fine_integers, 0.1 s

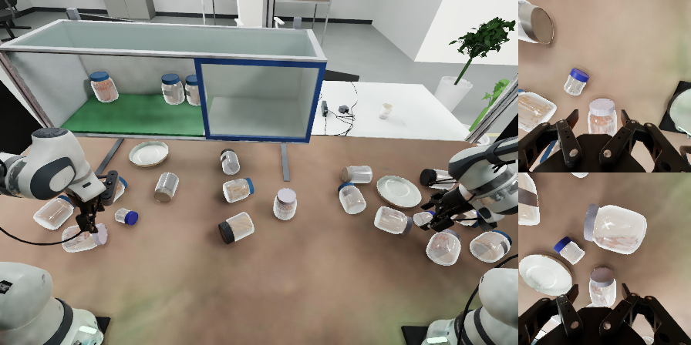R 367 -561 112, 16 29 -94, -91 41 -3, 88. L 313 559 111, -7 7 -100, -97 -24 5, 87. Camera -144 34 822, 71 -1 -71, 2 -100 3
36696,-56115,11200,-15488,23710,2224,8780,31275,55897,11069,-24562,19294,1534,8743

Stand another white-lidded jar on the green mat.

36693,-56121,11201,-15490,23710,2221,8780,30964,56772,11567,-24493,18938,1911,8780
